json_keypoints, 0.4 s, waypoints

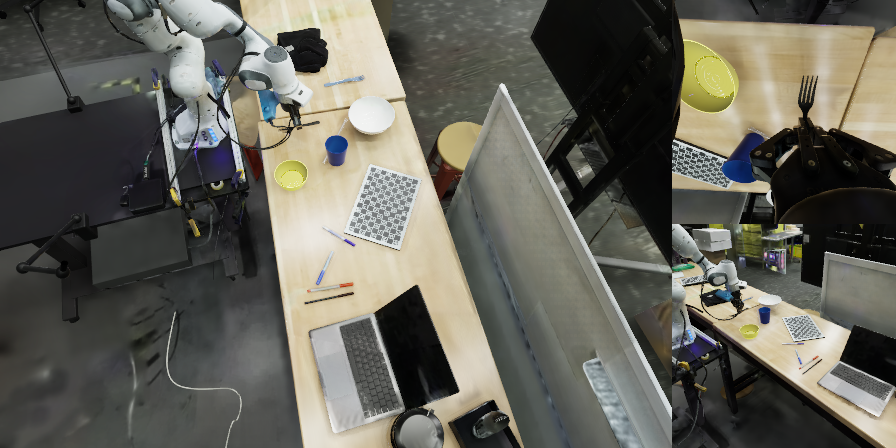R 182 323 77, 1 12 -99, -100 6 0, 8. Camera 1258 150 1371, -44 13 -89, 28 96 0
{"arm": {"points": [181.2, 309.0, 196.6, 196.1, 322.2, 77.4, 168.0, 323.9, 77.4]}}

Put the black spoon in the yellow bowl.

{"arm": {"points": [279.3, 259.4, 230.8, 268.1, 310.1, 122.2, 249.9, 302.0, 122.1]}}
